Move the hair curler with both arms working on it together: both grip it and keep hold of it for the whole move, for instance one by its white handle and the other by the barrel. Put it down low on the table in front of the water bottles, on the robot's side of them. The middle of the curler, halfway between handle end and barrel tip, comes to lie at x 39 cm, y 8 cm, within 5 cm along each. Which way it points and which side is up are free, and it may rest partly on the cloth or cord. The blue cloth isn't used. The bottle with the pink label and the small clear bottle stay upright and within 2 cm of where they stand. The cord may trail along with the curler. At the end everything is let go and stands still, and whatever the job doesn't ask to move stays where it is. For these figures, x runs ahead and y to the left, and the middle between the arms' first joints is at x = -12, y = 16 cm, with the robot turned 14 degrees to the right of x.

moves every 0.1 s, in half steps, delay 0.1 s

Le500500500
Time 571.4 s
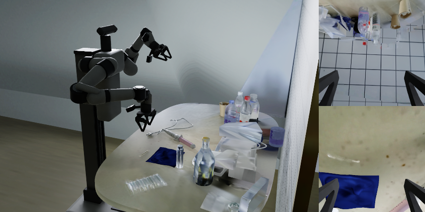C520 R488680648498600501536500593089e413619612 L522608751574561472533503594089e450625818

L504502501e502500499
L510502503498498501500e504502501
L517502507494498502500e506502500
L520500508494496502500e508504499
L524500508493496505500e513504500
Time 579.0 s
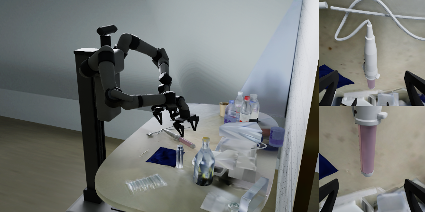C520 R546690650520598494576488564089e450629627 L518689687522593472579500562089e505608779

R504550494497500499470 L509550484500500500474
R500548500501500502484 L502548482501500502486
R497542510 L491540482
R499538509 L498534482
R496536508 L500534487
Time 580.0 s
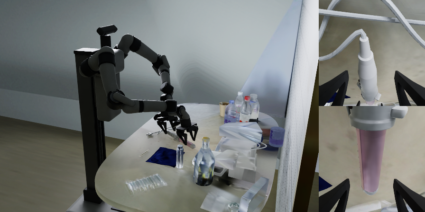C520 R548702648522597492577488563059e452633630 L522703683523593473578499562062e506617773

R495520508 L497512492
R495516508 L497512492
R497516510 L499512492
R496518506 L497510491
R495514508 L497506492
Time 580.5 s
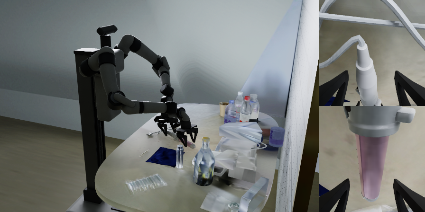C520 R548705648521597492577488563059e452634631 L523706683523594473578499562062e506619772

R495510508 L496502495
R496506508 L496500495
R496506508 L496500495
R496506508 L496500495
R496506508 L496500495
R496506506 L497500497
R497504503
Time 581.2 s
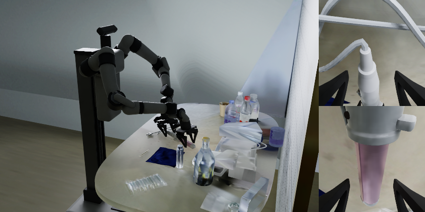C520 R548706649521597492576488563059e452635631 L522707682522594473579499562062e506619771

hold
hold
hold
R500500500497500499460 L500500500500498500460
R500500500497500499460 L500500500500498500460
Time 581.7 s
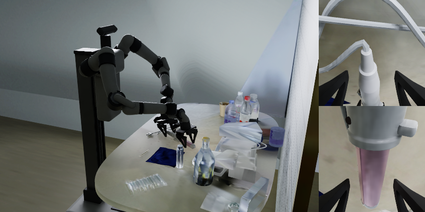C520 R547707649521597492576489564053e452635631 L522707682522594473578500562055e506619771

R500500500500500500460 L500500500500500500460
R501498497500502500474 L500500500500500500472
R501498497500502500474 L503500501502500499475
R501498497500500500474 L501500502502500499475
L500498500500500500475
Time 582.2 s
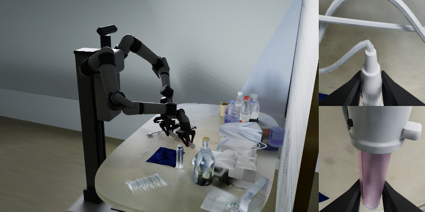C520 R547707649521597492576489564027e452635631 L522707682522594472578500562026e506619771

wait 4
R503482503 L505482502
R509464507 L509466507
R517458513 L521456511
R531454516 L535454515
R540462522 L544462522
R543470529 L546470528
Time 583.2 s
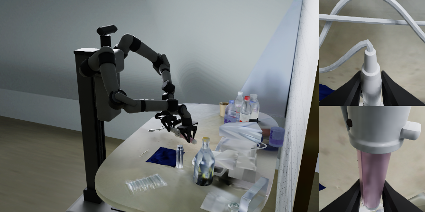C520 R550701652520598492576489564027e455633632 L525701685521594473578500562026e506615774

R545480530 L549478529
R550482531 L553482528
R552488532 L553490530
R553492534 L554494531
R548502534 L551502530
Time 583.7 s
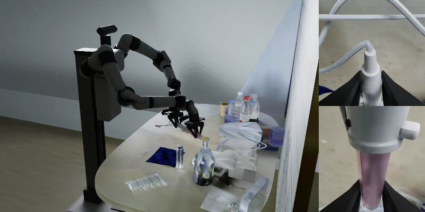C520 R560699660520598492577490563027e465632641 L535698692521594473578501562026e506611777

R545506530 L546506528
R530502519 L530504517
R522508513 L523508511
R520512510 L523512511
R520514510 L523514511
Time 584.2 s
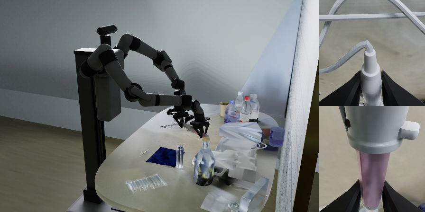C520 R568701665520598493577489563027e473630650 L543701698522594473578500562026e506611778

R513506506 L515508505
R511502500 L511506502
R508506497 L509508501
R508508497 L509510501
R506508498 L508508499
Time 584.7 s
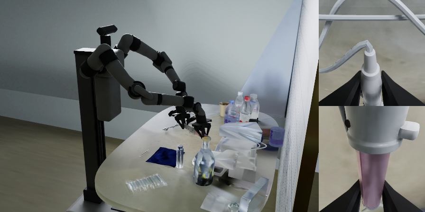C520 R570705667520598493577489563027e476629655 L545704700522594474578500562026e506612777

R506506498 L508506499
R508504497 L508506499
R507504495 L508506499
R505502496 L508504497
R502500495 L506500498
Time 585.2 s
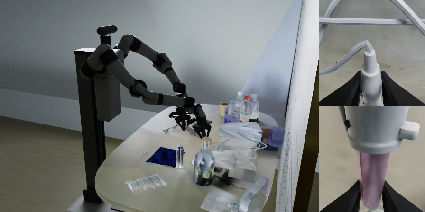C520 R571707668521598493576489563027e478628658 L546706700522594474578500563026e506614776

R501500496 L504500499
R501500496
R501500496
hold
L504498499
hold
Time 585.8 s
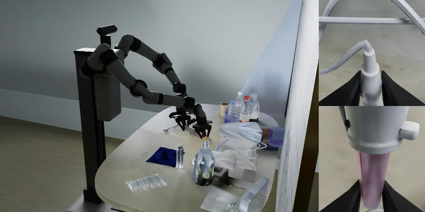C520 R572707667521598492576489564027e478627658 L546707700522594473578500562026e506614776

hold
hold
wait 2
R500498500500500500528 L500500500500500500531
R500498500500500500528 L501500502500500500531
R500498500500502500525 L500498500500500500527
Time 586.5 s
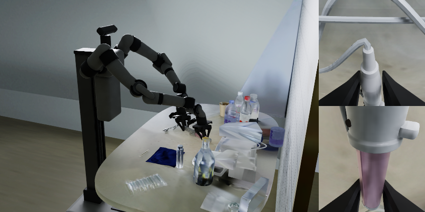C520 R571707667521598492576489564038e478627658 L546706699522594473578500562039e506614776

R501498502500502500507 L498500501500500500507
R500476500 L498476501
R501452502 L498452501
R503422501 L499418498
R501406496 L502402499
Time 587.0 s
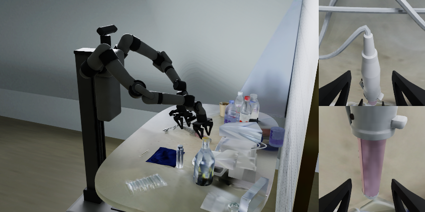C520 R571701667520598493576489564054e477627655 L546701700521594472578501562055e506611778

R501438496 L504432501
R500480494 L505474502
R496506499 L495504504
R492512501 L491508503
R492512503 L491508503
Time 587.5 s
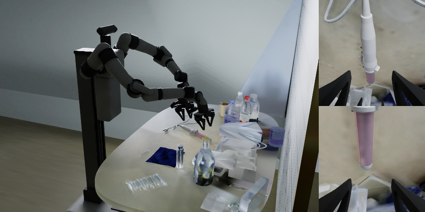C520 R573688667523597492576488564054e475625651 L548689699523593471578500562055e506604780

R492510503 L491508503
R494508502 L490506502
R497504503 L494504500
R498502501
hold
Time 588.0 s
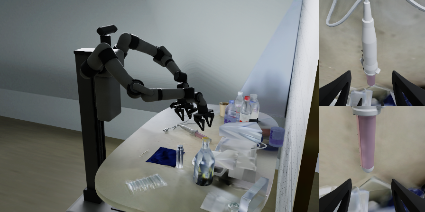C520 R572690667522597491576489564054e475625651 L547689699523593472578500563055e506604780

hold
hold
hold
hold
hold
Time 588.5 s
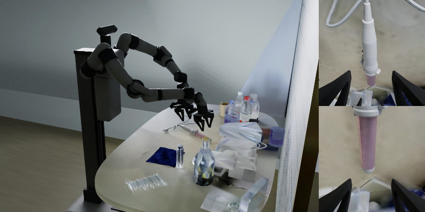C520 R572690667521597491576489564054e475626651 L547690699523593472578500562055e506604780

hold
hold
hold
hold
hold
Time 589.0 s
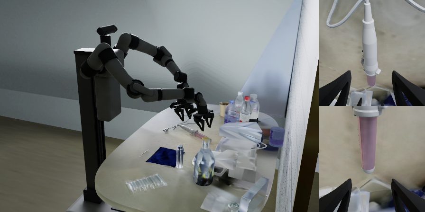C520 R572690667521597492576489564054e475626651 L547690699523593472578500562055e506604780

hold
hold
hold
